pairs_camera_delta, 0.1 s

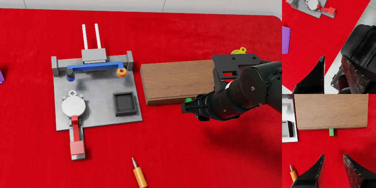R 150 38 677, -19 23 95, 98 -5 21, 40. L -274 144 430, 10 8 99, 53 84 -12, 37. Camera 690, 13 -48 -87

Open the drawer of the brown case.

R: position x=-12 y=-23 z=+39 rotation rx=+0.6 ry=+0.5 rz=-0.8 grip=-1 | L: position x=+15 y=-4 z=+9 rotation rx=-3.1 ry=-0.3 rz=+7.0 grip=-1
